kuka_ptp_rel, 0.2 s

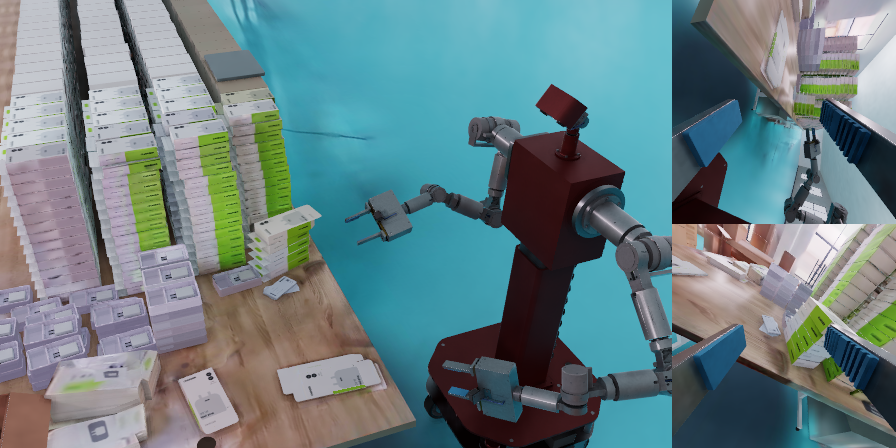R joints 103 -102 -79 -107 11 43 -54, 497 -276 149, 98 4 -21, 13 -86 48, 73. L joints -97 -39 106 -95 -119 42 -15, 486 334 100, 56 -78 -28, 16 -23 96, 73. Torso joints 22. Base. Head 0 54. Camera 1154 1298 1339, -29 -77 -56, -94 35 0

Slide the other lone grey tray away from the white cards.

R: PTP_REL {A1 1.26, A2 -1.45, A3 -3.09, A4 0.84, A5 -10.40, A6 -0.36, A7 0.26}
R: GRIP(74.0)
L: GRIP(73.6)
